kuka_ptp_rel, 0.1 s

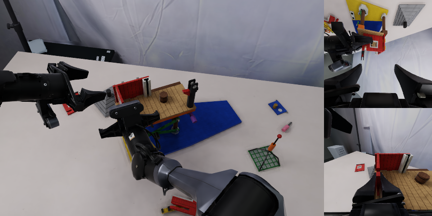R joints 56 122 -72 42 -35 -29, 395 124 165, 83 50 -25, 52 -86 0, 6. L joints 8 84 -59 -66 49 -93, 380 192 270, 62 -60 -50, 70 72 -1, 87. Camera -16 -55 734, 60 10 -79, 16 -99 0

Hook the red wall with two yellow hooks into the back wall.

R: PTP_REL {A1 -0.07, A2 0.41, A3 0.13, A4 -0.45, A5 -0.59, A6 0.42}
R: GRIP(0.0)
L: GRIP(87.8)
